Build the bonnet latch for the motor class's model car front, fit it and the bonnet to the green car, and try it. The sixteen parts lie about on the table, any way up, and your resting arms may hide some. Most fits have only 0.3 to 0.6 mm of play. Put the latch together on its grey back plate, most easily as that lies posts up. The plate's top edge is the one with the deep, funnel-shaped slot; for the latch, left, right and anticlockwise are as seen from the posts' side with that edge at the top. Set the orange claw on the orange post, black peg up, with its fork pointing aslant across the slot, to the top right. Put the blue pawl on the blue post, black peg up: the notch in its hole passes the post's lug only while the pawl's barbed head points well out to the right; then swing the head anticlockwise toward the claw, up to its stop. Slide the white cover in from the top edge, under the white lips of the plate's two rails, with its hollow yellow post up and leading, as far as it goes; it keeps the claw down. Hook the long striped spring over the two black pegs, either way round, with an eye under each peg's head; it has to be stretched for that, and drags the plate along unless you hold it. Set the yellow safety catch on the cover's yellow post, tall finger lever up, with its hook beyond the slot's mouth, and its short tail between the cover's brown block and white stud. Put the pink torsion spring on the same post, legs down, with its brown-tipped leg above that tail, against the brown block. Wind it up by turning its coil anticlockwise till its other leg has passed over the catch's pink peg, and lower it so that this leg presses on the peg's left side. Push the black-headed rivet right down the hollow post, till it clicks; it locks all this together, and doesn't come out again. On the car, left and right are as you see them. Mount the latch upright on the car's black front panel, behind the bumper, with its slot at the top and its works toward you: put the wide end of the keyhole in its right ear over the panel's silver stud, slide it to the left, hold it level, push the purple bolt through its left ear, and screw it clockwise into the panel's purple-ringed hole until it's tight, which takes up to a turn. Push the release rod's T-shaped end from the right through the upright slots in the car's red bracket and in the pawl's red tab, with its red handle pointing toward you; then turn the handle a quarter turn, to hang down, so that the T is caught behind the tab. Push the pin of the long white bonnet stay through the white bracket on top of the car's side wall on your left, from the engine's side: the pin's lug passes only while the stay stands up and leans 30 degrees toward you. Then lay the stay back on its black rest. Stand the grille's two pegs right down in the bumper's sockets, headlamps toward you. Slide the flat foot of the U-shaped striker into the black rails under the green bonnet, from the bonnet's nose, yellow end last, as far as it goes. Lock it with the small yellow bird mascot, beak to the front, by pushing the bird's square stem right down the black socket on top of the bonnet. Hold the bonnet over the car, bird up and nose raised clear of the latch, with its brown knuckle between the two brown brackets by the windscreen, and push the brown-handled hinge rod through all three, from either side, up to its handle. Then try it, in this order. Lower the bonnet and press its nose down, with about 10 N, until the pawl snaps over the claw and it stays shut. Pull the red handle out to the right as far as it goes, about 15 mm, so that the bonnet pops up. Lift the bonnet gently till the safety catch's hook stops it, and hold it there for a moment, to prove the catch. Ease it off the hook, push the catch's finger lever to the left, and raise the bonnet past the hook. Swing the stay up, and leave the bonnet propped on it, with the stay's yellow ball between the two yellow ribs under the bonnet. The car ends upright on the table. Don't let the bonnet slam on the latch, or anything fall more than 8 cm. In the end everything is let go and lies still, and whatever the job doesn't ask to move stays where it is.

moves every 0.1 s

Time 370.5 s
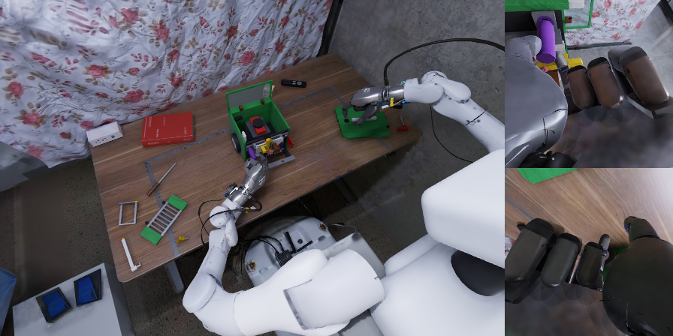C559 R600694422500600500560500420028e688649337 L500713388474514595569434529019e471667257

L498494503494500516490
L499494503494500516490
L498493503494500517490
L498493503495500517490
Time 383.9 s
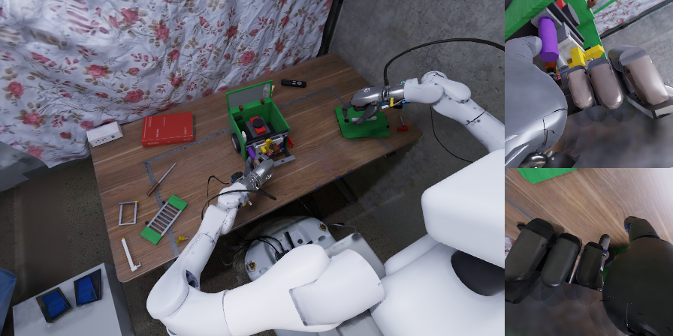C559 R600694422500600500560500420029e688649337 L499713389464518592592488538018e458648256

L502496501491500523490
L503496502491500523490
L503496502491501523490
L503497502491501523490
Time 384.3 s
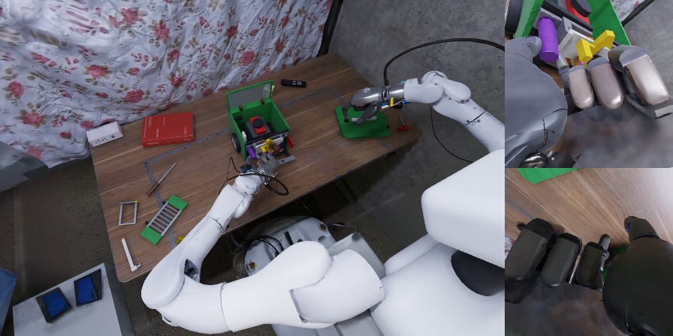C559 R600694422500600500560500420029e688649337 L499713389458517589589525537018e457645262

L504497502491501523490
L504498502491501523490
L504498502491501523490
L505499502491501523490
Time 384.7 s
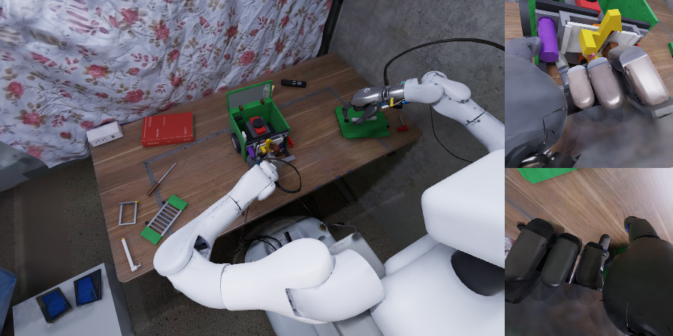C559 R600694422500600500560500420029e688649337 L499713389453514587575558532018e459647276

L505499502495501514490
L505499502499501504490
L505499502
L505499502
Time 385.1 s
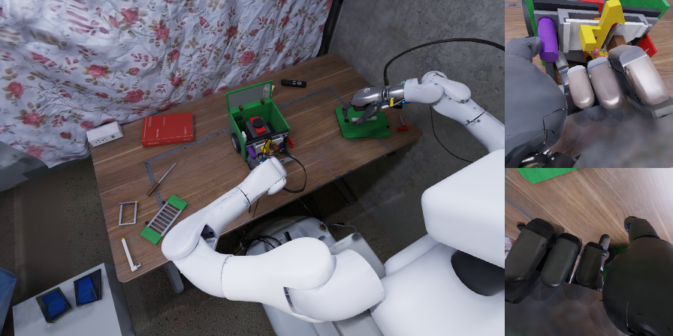C559 R600694422500600500560500420029e688649337 L499713389452513587570565530018e461648283

L504500502
L504500502
L505499502
L505499502
L504499502
L504499502
L505499502
L504499502
L504499502
L503500501500500500521
L502500500500500500521
L502500500500500500517
hold
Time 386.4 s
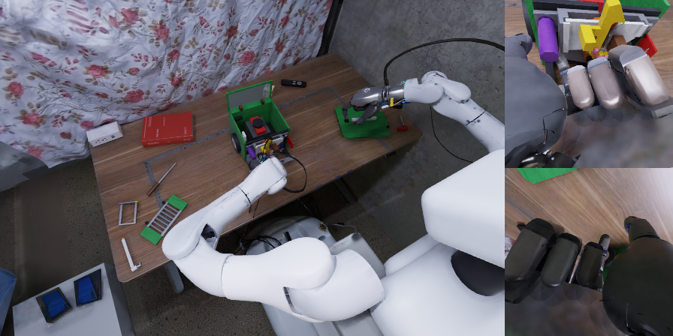C559 R600694422500600500560500420029e688649337 L499713389451513586570565530034e461648281

L505499496506500486500
L508498493512501472500
L500501488513500468500
L498504488512499468500
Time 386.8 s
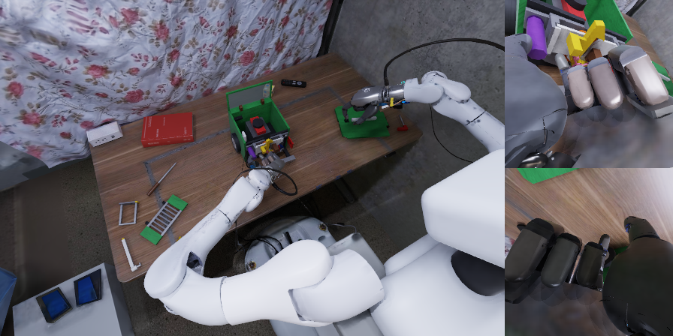C559 R600694422500600500560500420029e688649337 L502711388459515590589528536034e457645264

L496506491511499469500
L495507493512499469500
L495508495512499468500
L495511495511499468500
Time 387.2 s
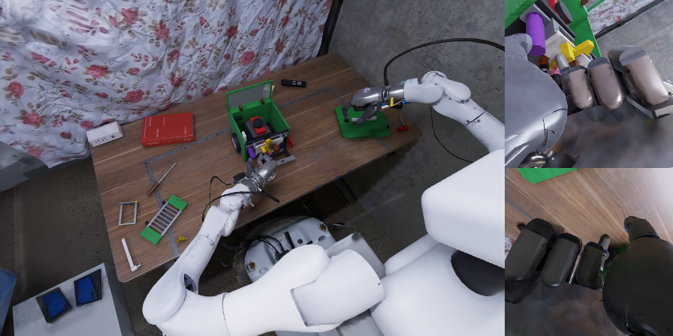C559 R600694422500600500560500420029e688649337 L502710387467516593591478536034e459648253

L497511497512499468500
L499512496512499468500
L500513496511499468500
L500511497512499468500
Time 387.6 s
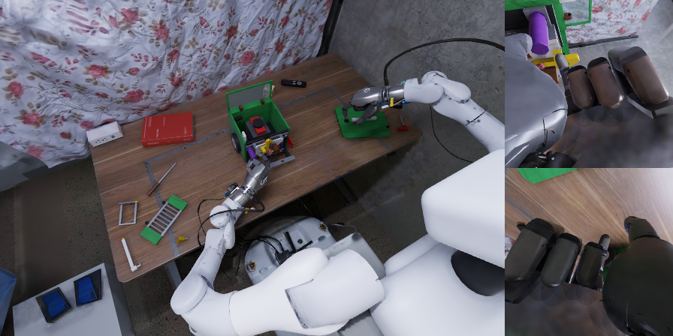C559 R600694422500600500560500420029e688649337 L501711386473513595573438529034e467662256

L501509498507499481500
L501507500501499495500
hold
hold
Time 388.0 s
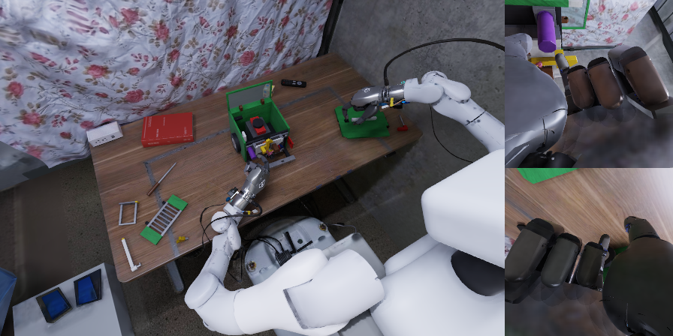C559 R600694422500600500560500420029e688649337 L501713386474512596562426526034e473669258

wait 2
L500499503
L498498505
L496498506
L497499504
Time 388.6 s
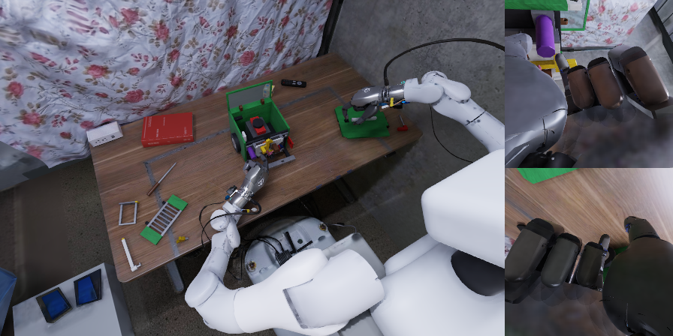C559 R600694422500600500560500420029e688649337 L500713387474512596562426526034e473669259

L498499505
L498500506
L499500505
L500500502
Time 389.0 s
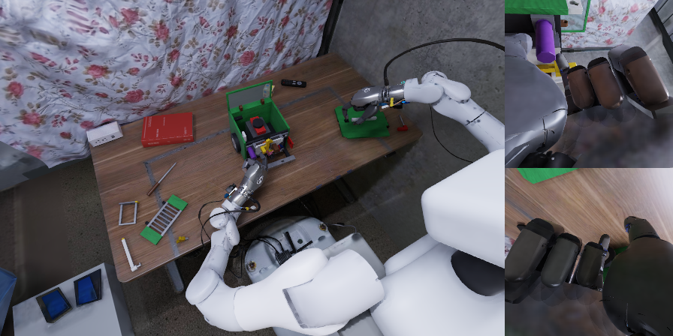C559 R600694422500600500560500420029e688649337 L499713389474512596562426526035e473670261

hold
L500500500500501500464
L500500500500501500464
L499501500500500500483
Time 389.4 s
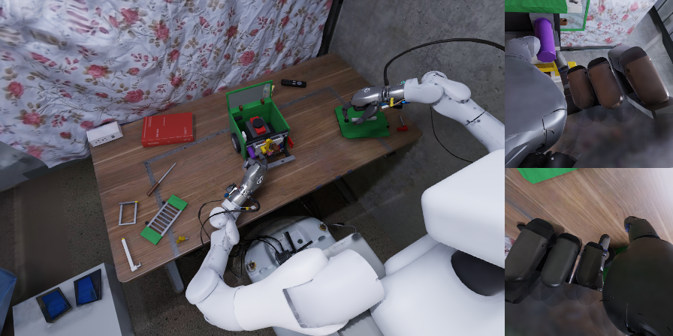C559 R600694422500600500560500420029e688649337 L499712389475512596562426525019e473670261

L499501500500500500483
L499501500500500500483
hold
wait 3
L500500501498499503490
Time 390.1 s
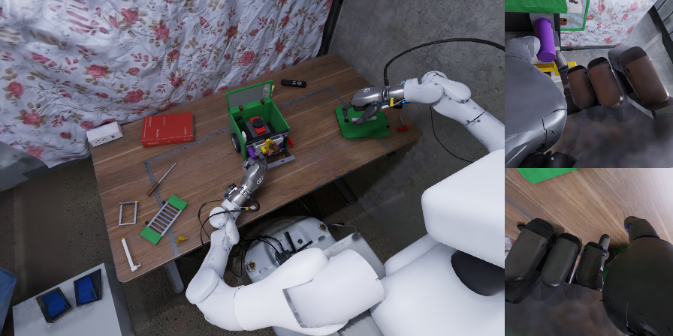C559 R600694422500600500560500420029e688649337 L499712389475512596563426525019e472669261

L501498502497499507490
L500498502494500515490
L500498501491500521490
L500497501490500523490
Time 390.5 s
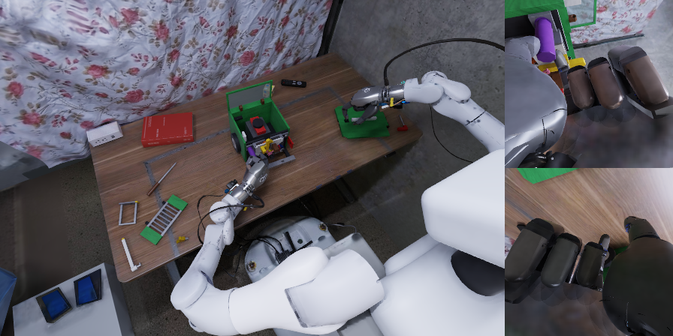C559 R600694422500600500560500420029e688649337 L500712390471515595577445532019e466661258

L500497501490501523490
L500497501491501523490
L500497502491500523490
L500497502491500523490
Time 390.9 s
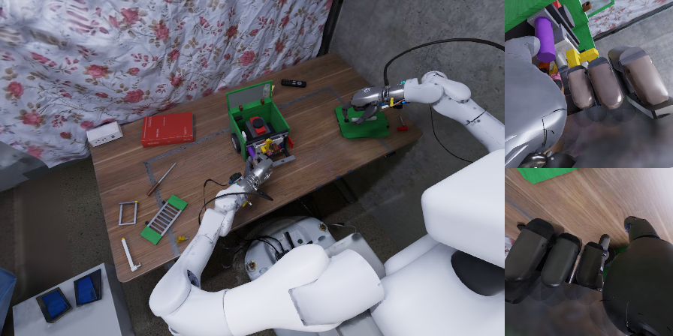C559 R600694422500600500560500420029e688649337 L500713390466517593590478537019e459649256

L500497501491500524490
L500496501491500524490
L500497502491500524490
L500497502491500524490
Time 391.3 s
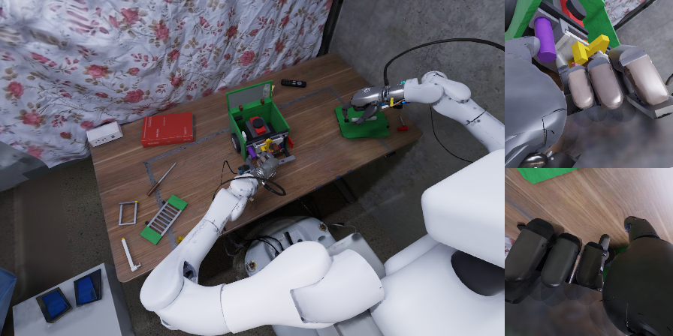C559 R600694422500600500560500420029e688649337 L500712390460518590591515538019e456644261

L500497502491500523490
L501497502491501523490
L501497502491501524490
L502498502491500524490
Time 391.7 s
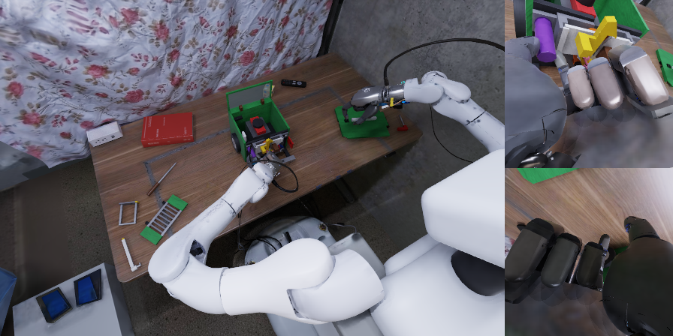C559 R600694422500600500560500420029e688649337 L500712390454516588580550533019e458645274

L502498502491500524490
L501498502495501514490
L501498502499501504490
L501498501
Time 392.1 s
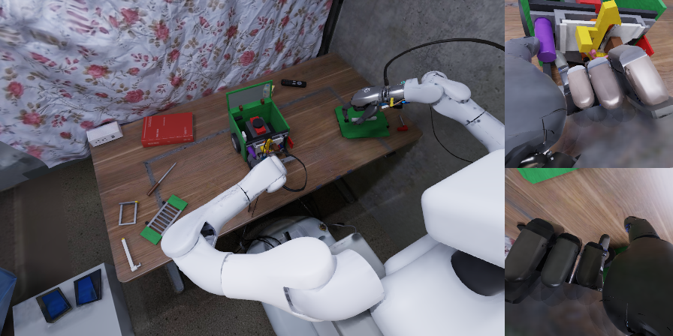C559 R600694422500600500560500420029e688649337 L500712390452514587571564529019e461647284

L501499501
L501499501
L501498502
L501498501
L501499501
L501499501
L501498501
L501498501
L501499501
hold
L501499501501500500520
L501499501500500500520
L501499501500500500515
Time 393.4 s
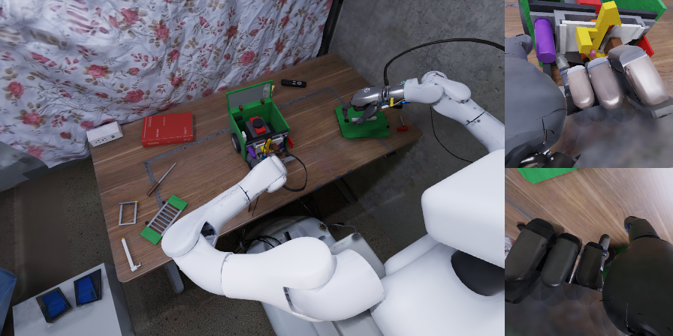C559 R600694422500600500560500420029e688649337 L500712390452514587571564529032e461647285

hold
L502499496506500486500
L504499491512500473500
L497502486513499469500
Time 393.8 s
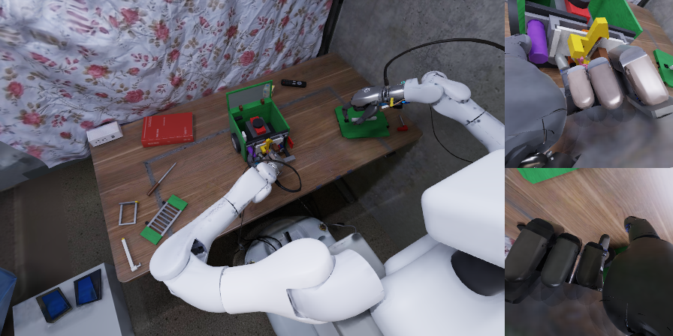C559 R600694422500600500560500420029e688649337 L502711390455514588582546534034e457646273

L498505486512500469500
L495506490512499469500
L493507492511499469500
L494508494512500468500
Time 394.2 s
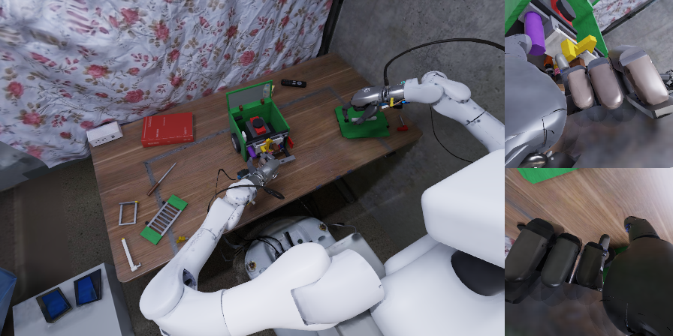C559 R600694422500600500560500420029e688649337 L502710388465516592592490537034e457646255

L495508496512500468500
L496512495511499469500
L498512496511499469500
L500512496512500468500
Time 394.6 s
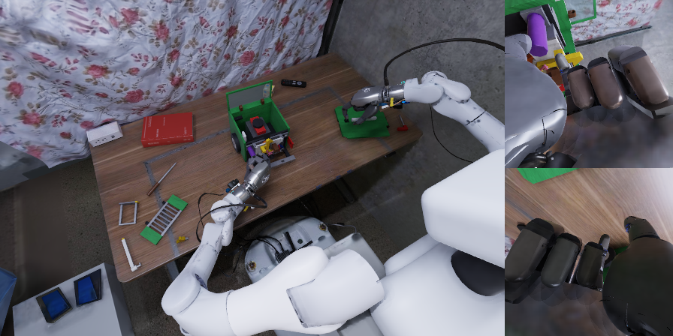C559 R600694422500600500560500420029e688649337 L501710387473514595576443530034e464659256

L500510496512500468500
L500509497506499482500
L500506499501499496500
hold
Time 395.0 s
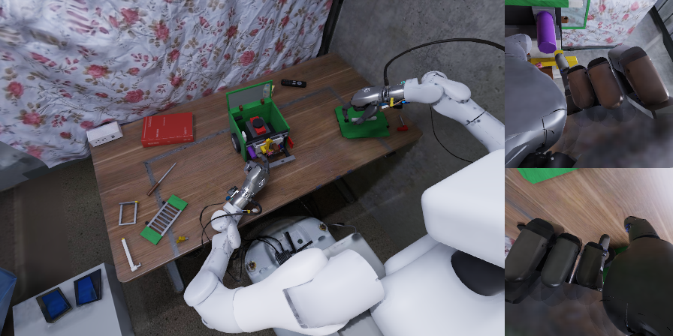C559 R600694422500600500560500420029e688649337 L501713387475512596562426526034e472669259

hold
L502499500
L502499500
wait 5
L499498502
L497498505
L495498507
L496499505
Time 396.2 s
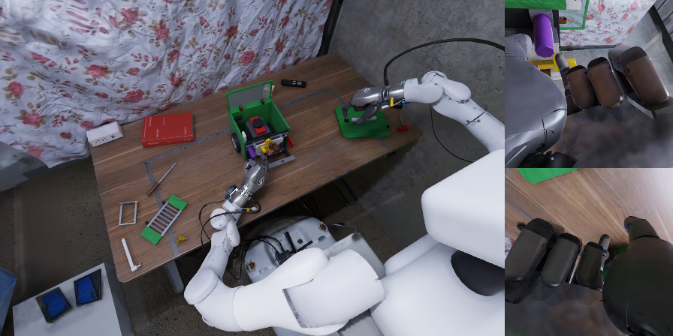C559 R600694422500600500560500420029e688649337 L500712388475512596562426525035e472669260

L497500505501500500500
L498501506
L498501505
L498500502
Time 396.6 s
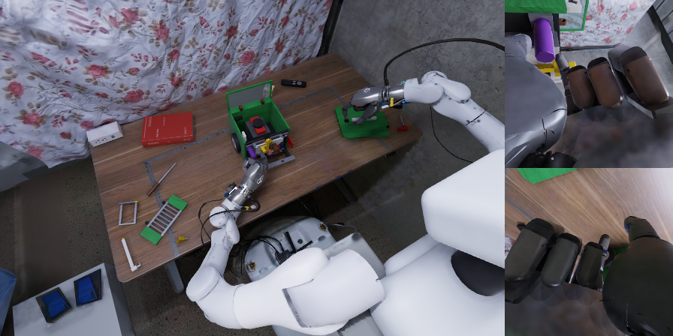C559 R600694422500600500560500420029e688649337 L499712390475511596562425524035e473670262

hold
L499501500499499500464
L499501500499499500464
L499501499500500500484
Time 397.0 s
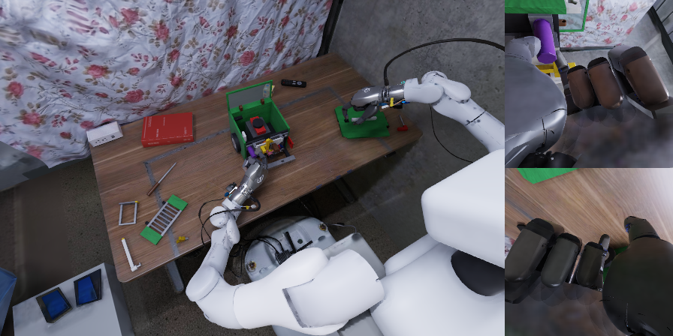C559 R600694422500600500560500420029e688649337 L499712390475511596562425525018e473670262

L499501499500500500484
L500501499500500500484
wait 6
L500500500498500504490
L500498501496500507490
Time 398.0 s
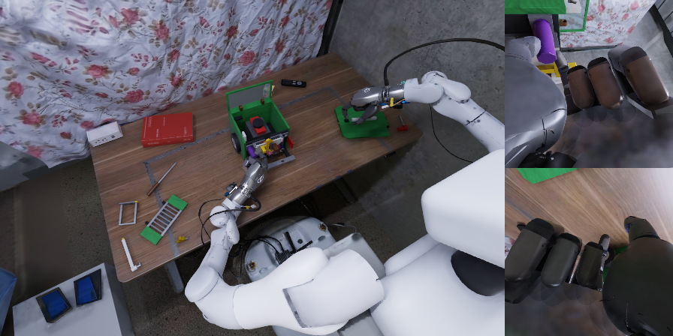C559 R600694422500600500560500420029e688649337 L499712390474511596564428526018e471668261

L500498501493500515490
L500498501491500522490
L501498501490501524490
L501498501490501524490
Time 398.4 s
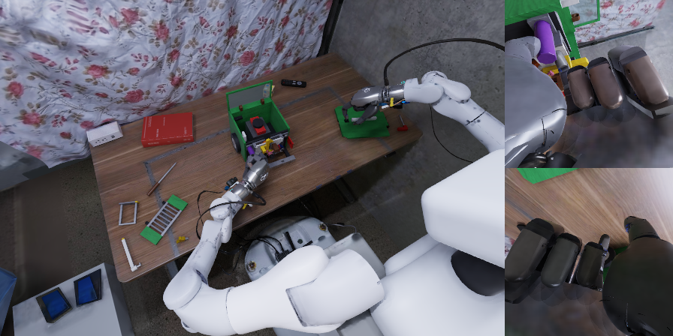C559 R600694422500600500560500420029e688649337 L499712390470514594582454533018e463657258

L502498501490501524490
L502498501489500524490
L502498501489500525490
L501498501490501525490
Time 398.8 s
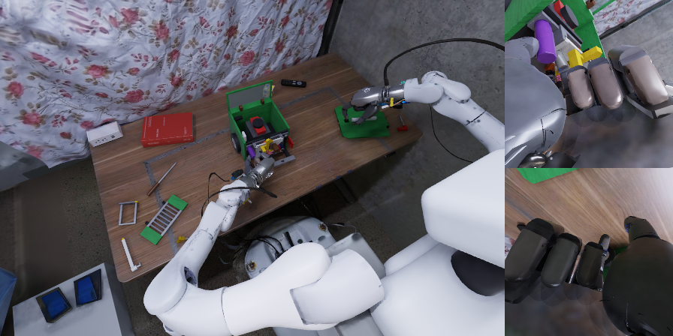C559 R600694422500600500560500420029e688649337 L499712390465517592591486538020e457647257

L501498501495501515490
L501498501499501504490
L500498501
L500498501
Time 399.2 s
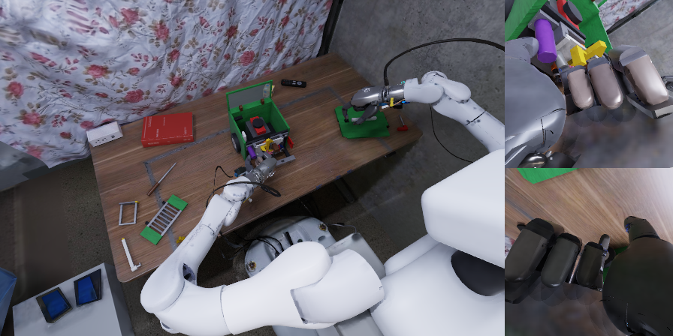C559 R600694422500600500560500420029e688649337 L499712390463517591593499537020e456644258

L500498501
L500498501
L500498501
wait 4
L500499501498500506490
L500499501495500513490
L501498501494500515490
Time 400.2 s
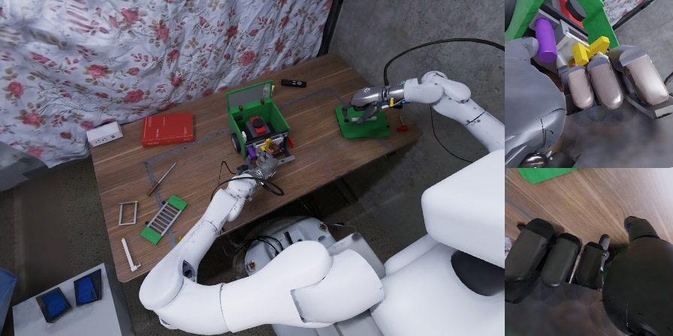C559 R600694422500600500560500420029e688649337 L499712390462517591592512537020e456643260

L501498501494500515490
L501497501495500515490
L501497501495500515490
L501497501497500508490
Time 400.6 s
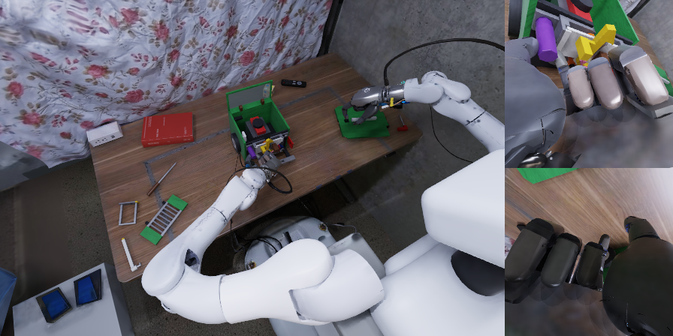C559 R600694422500600500560500420029e688649337 L499713390458517589588533535020e456643266

L501496502
L501497502
L501497502
L501497502
L501497502
L501497502
L501497501
L501497501
L501497501
L501497501
L501497502
L501497502
L501498501501500500520
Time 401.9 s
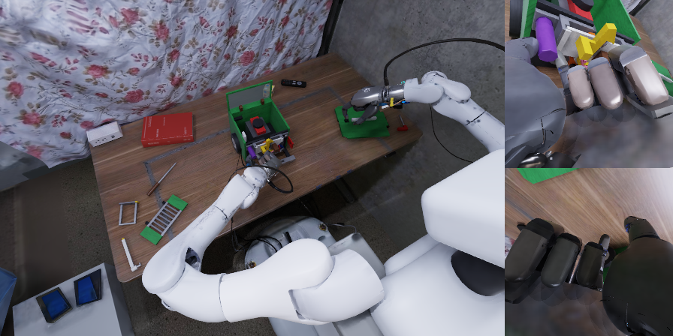C559 R600694422500600500560500420029e688649337 L499713390458517589587534535020e456643267

L501498500501500500520
L501498500501500500515
L497505497
L496506497
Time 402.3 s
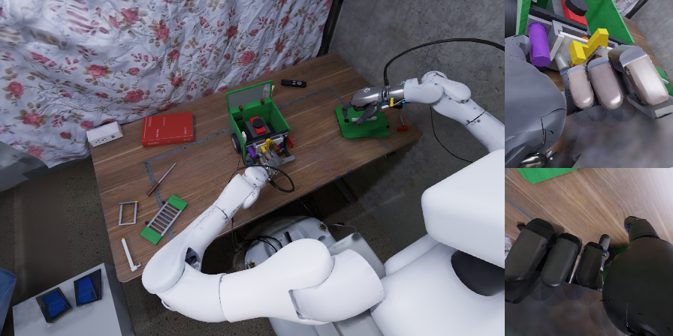C559 R600694422500600500560500420029e688649337 L501710391458515590588533535035e456643267

L496506497
L496507497
L496507497
L498505497
L499505496
L499505496
L498505497
L498506497
L498506497
L498506497
L498505496
L498505496
